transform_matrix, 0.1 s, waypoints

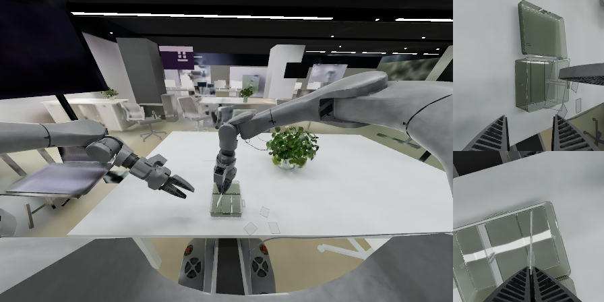R 215 29 97, 3 8 -100, 32 94 9, 1. L 165 186 149, 4 -71 -70, -1 -71 71, 50. Base. Camera -240 24 601, 87 -2 -50, -2 -100 2
right matrix: -0.946 0.323 0.027 0.215 0.324 0.942 0.082 0.029 0.001 0.086 -0.996 0.097; gripper: 0.001
left matrix: 0.999 -0.014 0.043 0.165 0.021 -0.706 -0.708 0.186 0.040 0.708 -0.705 0.149; gripper: 0.050
base: 0.000 0.000 0.000

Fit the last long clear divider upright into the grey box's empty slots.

right matrix: -0.946 0.323 0.027 0.214 0.324 0.942 0.082 0.027 0.001 0.086 -0.996 0.088; gripper: 0.000
left matrix: 0.998 -0.028 0.048 0.169 0.014 -0.708 -0.706 0.191 0.054 0.706 -0.707 0.160; gripper: 0.051
base: -0.001 0.000 0.000
